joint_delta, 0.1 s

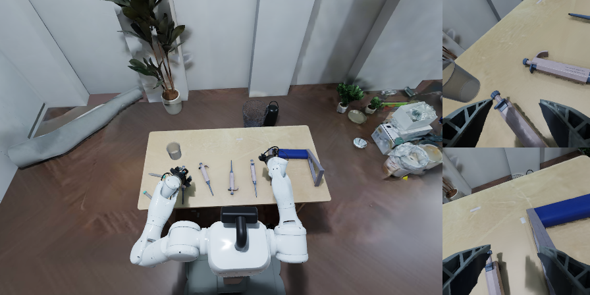R joints -71 -74 82 -104 79 59 -63, 545 -208 163, 69 2 -72, -19 -96 -21, 58. L joints 98 -46 -91 -109 -1 38 -33, 471 292 104, 70 -20 -68, -56 -74 -36, 58. Camera -183 43 1381, 55 2 -83, 2 -100 -1

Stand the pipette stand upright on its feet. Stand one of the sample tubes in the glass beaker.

R574564452598540509528497 L434573557530525512434495
